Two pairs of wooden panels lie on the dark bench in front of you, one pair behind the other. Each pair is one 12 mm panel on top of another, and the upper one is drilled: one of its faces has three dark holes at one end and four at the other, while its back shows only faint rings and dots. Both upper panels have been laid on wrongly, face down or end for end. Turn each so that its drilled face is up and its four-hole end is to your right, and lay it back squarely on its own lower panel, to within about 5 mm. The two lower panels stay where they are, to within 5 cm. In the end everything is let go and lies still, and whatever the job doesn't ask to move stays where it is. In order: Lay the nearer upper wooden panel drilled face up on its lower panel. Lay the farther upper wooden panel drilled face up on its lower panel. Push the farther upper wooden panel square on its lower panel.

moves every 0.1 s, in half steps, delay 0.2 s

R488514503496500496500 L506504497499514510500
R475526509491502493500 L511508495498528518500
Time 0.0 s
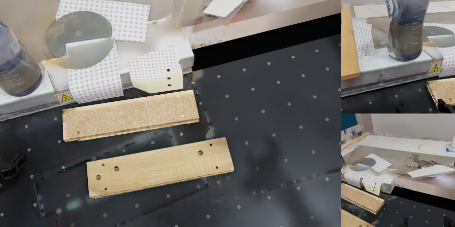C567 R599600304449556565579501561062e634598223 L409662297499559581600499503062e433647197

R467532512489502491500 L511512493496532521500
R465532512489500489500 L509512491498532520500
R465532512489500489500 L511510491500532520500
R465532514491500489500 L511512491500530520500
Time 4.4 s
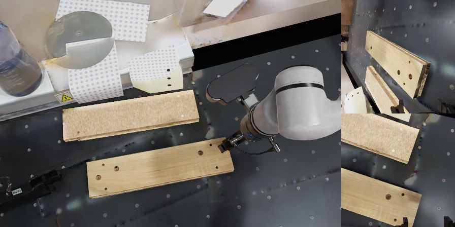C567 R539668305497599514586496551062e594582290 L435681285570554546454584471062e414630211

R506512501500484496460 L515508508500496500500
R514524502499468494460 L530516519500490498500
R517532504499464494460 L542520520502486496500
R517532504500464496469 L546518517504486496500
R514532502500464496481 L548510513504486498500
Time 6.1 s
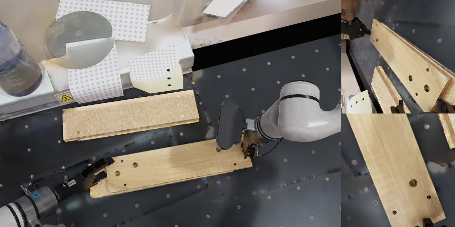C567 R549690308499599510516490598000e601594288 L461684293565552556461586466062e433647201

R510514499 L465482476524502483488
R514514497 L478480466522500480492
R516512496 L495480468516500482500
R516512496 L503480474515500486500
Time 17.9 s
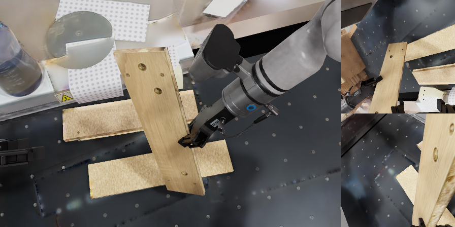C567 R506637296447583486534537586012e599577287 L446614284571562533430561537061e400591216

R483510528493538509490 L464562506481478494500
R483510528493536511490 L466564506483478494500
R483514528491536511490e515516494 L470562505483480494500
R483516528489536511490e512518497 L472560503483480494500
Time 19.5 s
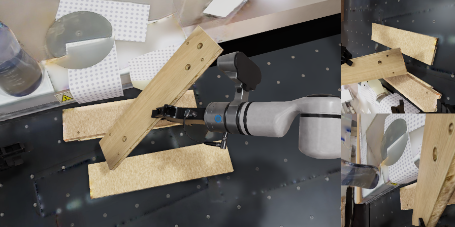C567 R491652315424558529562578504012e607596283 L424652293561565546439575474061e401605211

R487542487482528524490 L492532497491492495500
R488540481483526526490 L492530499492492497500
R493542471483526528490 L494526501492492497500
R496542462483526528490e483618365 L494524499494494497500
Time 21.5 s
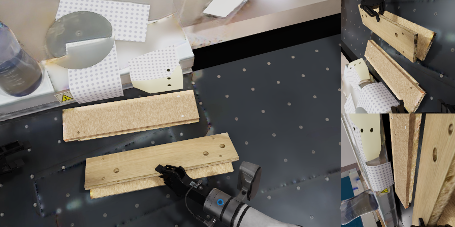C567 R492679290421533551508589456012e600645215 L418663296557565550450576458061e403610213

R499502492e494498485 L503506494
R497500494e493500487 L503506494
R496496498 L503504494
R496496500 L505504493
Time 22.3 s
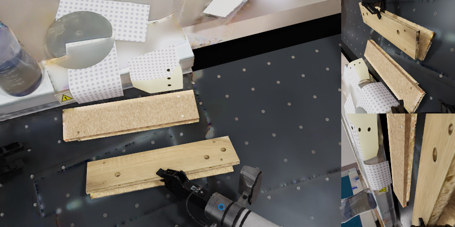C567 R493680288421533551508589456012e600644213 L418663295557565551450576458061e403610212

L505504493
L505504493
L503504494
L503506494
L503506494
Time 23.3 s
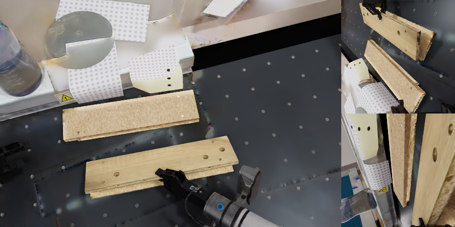C567 R492681288421533551509589456012e600644213 L418663295557565550450576458061e403610212

R504510496498502500514 L503504494
R505506489494502501510 L503504494
R507504487492502499517 L503504494
R507506487492500497509 L503504494
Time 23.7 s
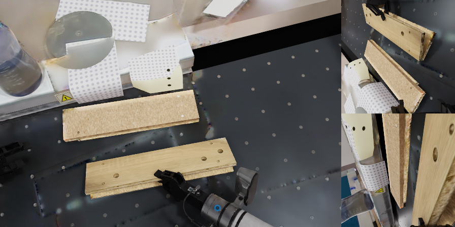C567 R492684288421533552509589456017e599645213 L418663295557565551450576458061e403610212

R507506489492500497515 L505504493
R507504491492500499510 L505504493
R507506493492500499515 L505504493
R507506493492500497510 L503504494
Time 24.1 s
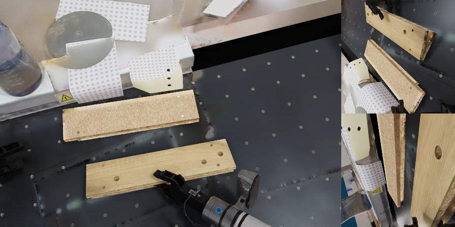C567 R492683286421536550509587452035e598644211 L418663295557565551450576458061e403610212

R505508491492500497508 L503506494
R505510491492500499500 L503506494
R505512491492500497500 L503504494
R505512491492500497500 L505504493
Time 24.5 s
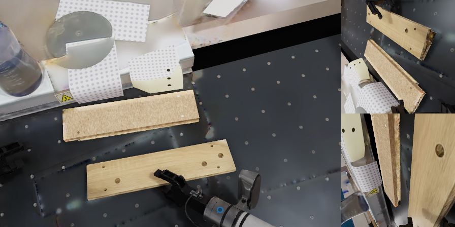C567 R493684285421539548510584447049e598644210 L418663295557565551450576458061e403610212

R503508492 L505504493
R503506492 L505504493
R502506500 L503504494
R501506510 L503506494
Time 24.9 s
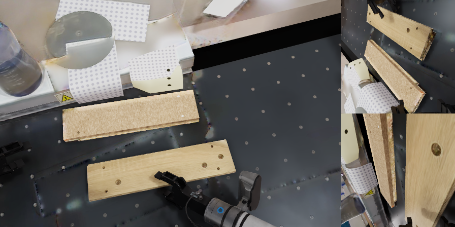C567 R493685283422542546511582444049e598644210 L418663295557565550450576458061e403610212

R501506512 L503506494
R501508508 L503504494
R500508504 L503504494
R502508500 L505504493
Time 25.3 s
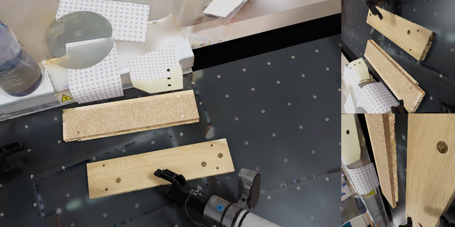C567 R493684285422541547510582444049e598644211 L418663295557565551450576458061e403610212

R505498491 L505504493
R506490483 L503504494
R515468486 L503506494
R526454495 L503504494
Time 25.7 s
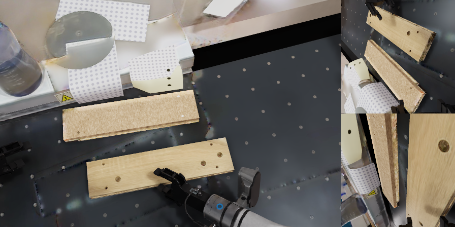C567 R493683285422541547510582444049e598644211 L418663295557565551450576458061e403610212

R520472500 L505504493
R510500495 L505504493
R505512493 L505504493
R506510495 L503504494
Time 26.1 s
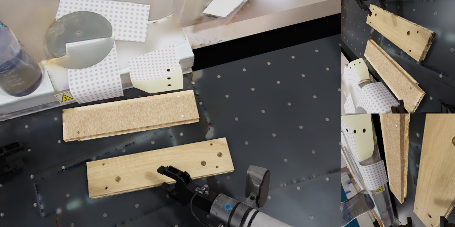C567 R495675285422541547510583445049e599643209 L418663295557565551450576458061e403610212

R506510495 L503506494
R504510496 L503506494
R504508498 L503504494
R504508498 L503504494
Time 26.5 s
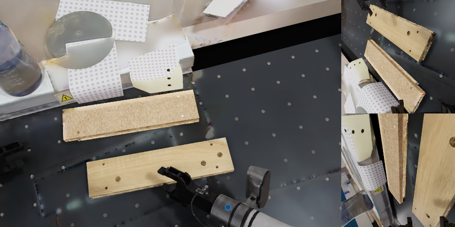C567 R495675284422541547510582444049e599643209 L418663295557565551450576458061e403610212

R504508496 L505504493
R504508496 L505504493
R504508498 L505504493
R504508498 L503504494
R504508496 L503504494
R504508496 L503504494
R504508498 L505504493
R504508498 L505504493
R501516526493502493460 L503504494
R498524555489506487460 L503506494
R491518567490506485463 L503506494
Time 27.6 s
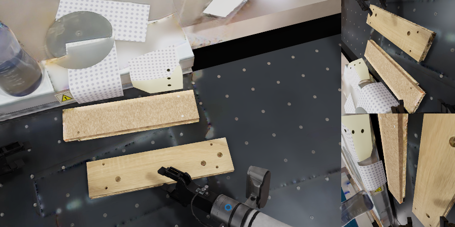C567 R496676285422543547511582443044e598644210 L418663295557565550450576458061e403610212

R491514545493502489482 L503504494
R493508547491502489500e479522581 L503504494
R500512558486504485500e479516605 L505504493
R502510570492502481500 L505504493
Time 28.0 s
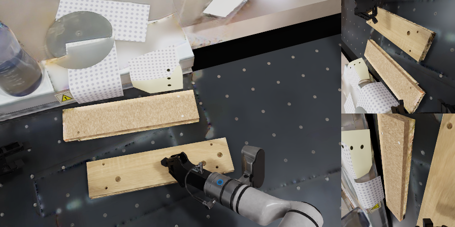C567 R495679297428552547515576437000e589650221 L418663295557565551450576458061e403610212

R505508566488504481500 L505504493
R513504563486506479500 L503504494
R509502545490504485500e501474604 L503504494
R519504544490504483500e511462605 L500516516498494498500
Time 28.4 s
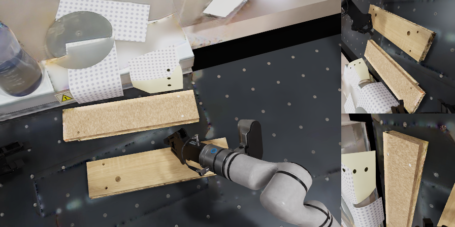C567 R497680311438564545520568430000e583652242 L418663295557565551450576458061e403610212

R541510560487506475500 L498528538502488496500
R531504547492506481500 L501524530502492496500
R530504537490504481500 L503526530502490496500
R545510545485508477500e492452573 L501530544502486498500
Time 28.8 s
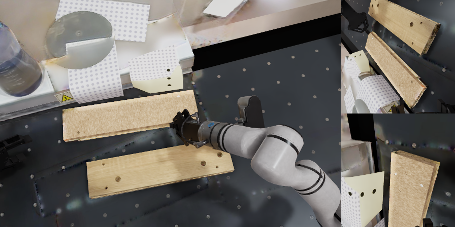C567 R501681321448574542524560424000e582645262 L417665300555564555454577456061e404612214

R556506556485512473500e488444576 L503536550504484496500
R560506552485512473500 L506536552503484494500
R559506548485512473500 L508538551503484494500
R561506544485512473500 L512536551505484493500
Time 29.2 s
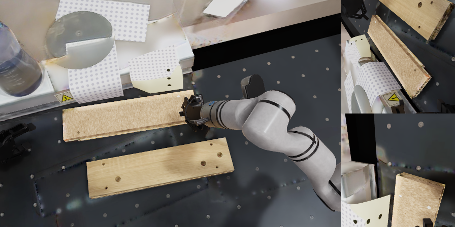C567 R509682330462585537527548417000e579637274 L416671310549560563461580454061e407616216

R539502526492508483500 L511526529502492496500
R535502522492508485500 L515526523502492496500
R539508522490508483500 L513524529502492498500
R541504524492508483500 L517528526502492496500
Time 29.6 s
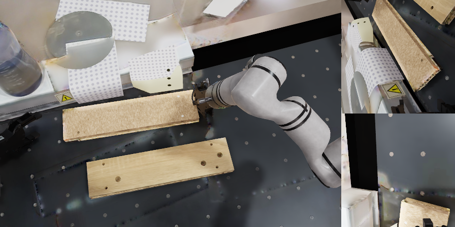C567 R518683337477592531527537411000e575628283 L416676319544556570469583453061e410621219

R526502513495506490500 L514518515
R523502510495506492500 L519516508502498498500
R525504509495506490500 L519516508502496498500
R523502512495504490500 L521518506
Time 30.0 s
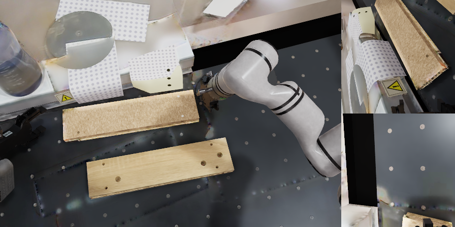C567 R523684341486595528526531409000e571624286 L417679324541554574473584453061e412625220

R521502510495504492500 L519516504500498498500
R519502508495504492500 L516514502
R517502506497504492500 L516514500500498498500
R517502506497504494500 L514514500
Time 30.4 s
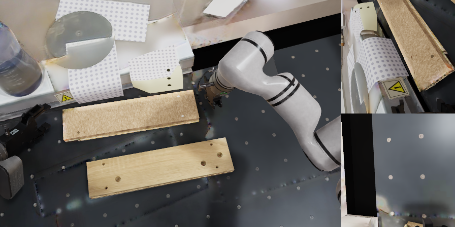C567 R527684342492596525526527407000e569621288 L419681327539552576476585454061e414627219

R519504506497504494500 L516516500500500498500
R515502506498502496500 L512512499
R508500503 L510508497
R506500503 L508504497
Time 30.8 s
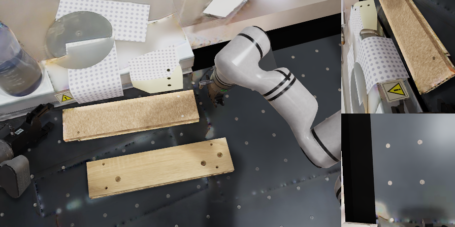C567 R529685343496597524525524406000e568619289 L420683328538551577477586454061e415629218

R506500501 L508504497
R506500501 L508504495
R506500501 L508504495
R504500502 L508504495
R504500502 L508504495
R504502500 L508504497
L508504497
L506504497
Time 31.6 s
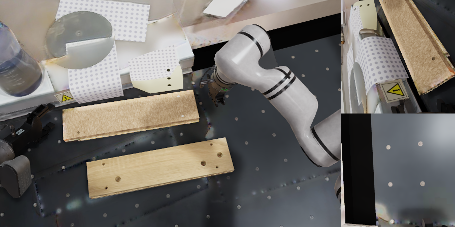C567 R529685344496597524525524406000e568618289 L421683328538551577478586454061e416629218

R504500502 L504502498
R504500502 L504502498
L504502498
L502502498
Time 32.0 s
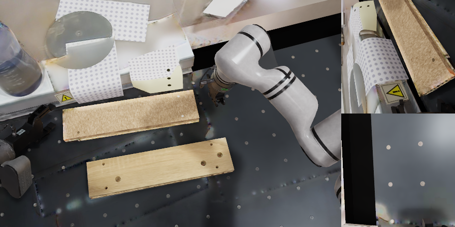C567 R529685344496597524525524406000e568618289 L421683328538551577478586454061e416630218

L502504498
L502504498
L504502498
L504502498
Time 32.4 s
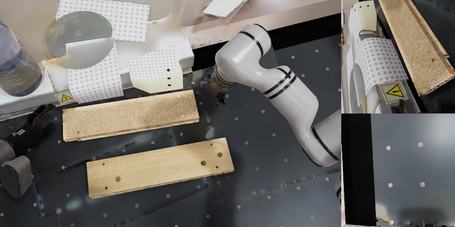C567 R530685344496597524525524406000e568618289 L421683328538551577478586454061e416630218

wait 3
R496504498500508502500 L518506500
R492506499498516502500 L532510503
R490510497498516504500 L541508506
R488510499500516504500 L541504508
R492512499500516504500 L543500507
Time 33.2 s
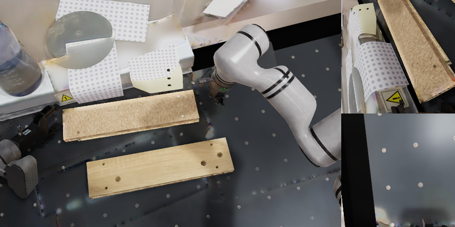C567 R529685344497597523517523404000e567618289 L425684328538552577478586454061e417631217

R494514497498516504500 L547500507
R496514498498516504500 L545500507
R498514498498516504500 L545498507
R498514498500510502500 L533498505
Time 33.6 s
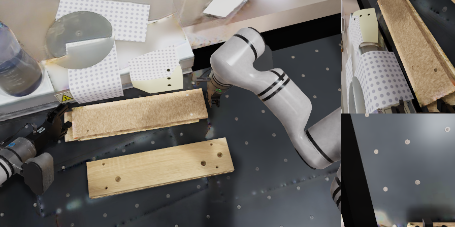C567 R528687344497597524505524403000e565619288 L433685330538552577478586453061e418634215

R498516496 L520500502
R498516496 L494500499
R500516498 L481500496
R508516497 L474494483512500499489
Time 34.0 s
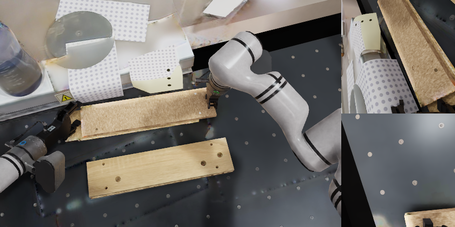C567 R527690344497597524499524403000e565621287 L438684330538551577477586454061e420635214

R512516497 L475484471524502497489
R516516496 L493488454525502493492
R520520496 L513486452527502493500
R522520496 L525484455527502493500
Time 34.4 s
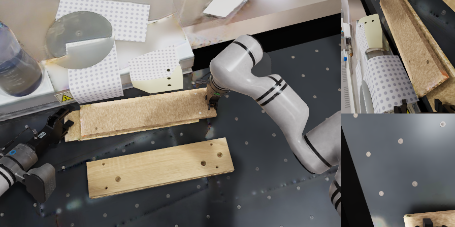C567 R528691344496597524499524403000e566622287 L433682327539542582476591465051e422638210

R521518494 L524486463521502492500
R519516494 L521488472517502494500
R513512495 L512494485510500497500
R509510493 L511498487506500495500
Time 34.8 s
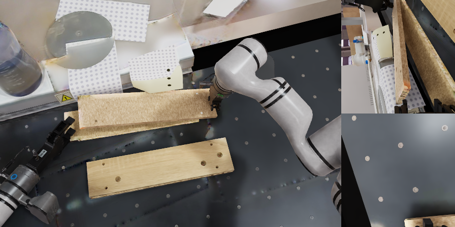C567 R530693345496597525499525403000e567623286 L437678319542525587478596483050e428644202

R507510491 L511492489510500497500
R509510491 L511494487510500497500
R509510493 L509496489508500497500
R507510491 L507496489506500497500
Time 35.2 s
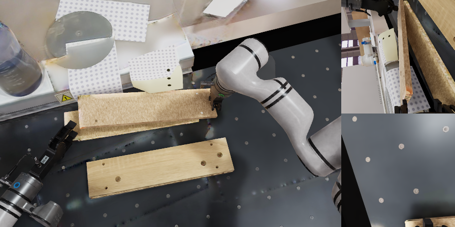C567 R531693345496597525499525403000e568624286 L439677316543519589479597490050e432646199

R507510491 L509496491506500497500
R507510491 L509494491508500499500
R507510491 L507496491
R507510491 L504498496
